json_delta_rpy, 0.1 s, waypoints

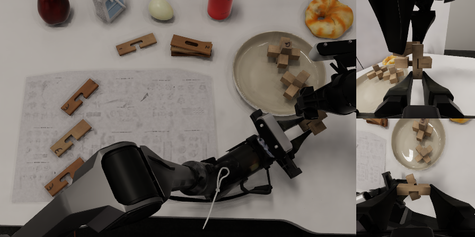R 315 -225 153, 19 18 -97, 23 -97 -13, 69. L 300 -216 81, 55 -83 -11, -83 -55 -10, 19. Camera -1 26 859, 37 0 -93, 4 -100 1

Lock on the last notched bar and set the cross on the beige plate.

{"right": {"position": {"x": -7.0, "y": 3.8, "z": -0.6}, "rotation": {"roll": -0.6, "pitch": -1.8, "yaw": 19.2}, "grip": 0.56}, "left": {"position": {"x": 0.3, "y": 0.4, "z": 0.1}, "rotation": {"roll": -0.3, "pitch": 0.2, "yaw": 0.1}, "grip": 0.06}}
